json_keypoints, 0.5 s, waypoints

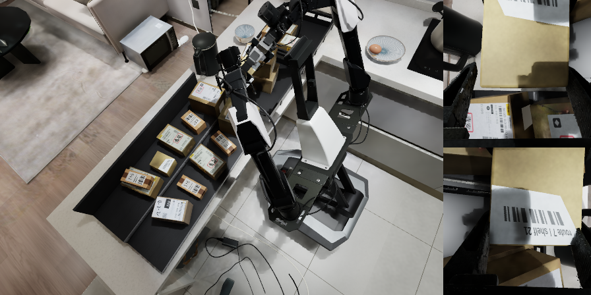R 382 -27 245, 32 68 -66, 89 2 45, 62. L 383 42 252, 38 -66 -65, -88 -3 -47, 76. Camera -2 564 929, 33 -28 -90, -79 -60 -11
{"right": {"points": [344.1, -109.1, 323.7, 345.6, -28.1, 226.2, 418.6, -26.2, 263.2]}, "left": {"points": [338.2, 121.4, 329.6, 340.8, 40.5, 228.8, 425.6, 43.7, 274.5]}}

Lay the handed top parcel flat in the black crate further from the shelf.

{"right": {"points": [376.1, -269.0, 323.5, 423.7, -195.3, 239.2, 456.9, -215.7, 249.7]}, "left": {"points": [353.0, 254.8, 304.8, 382.2, 174.1, 207.8, 458.9, 227.2, 235.6]}}
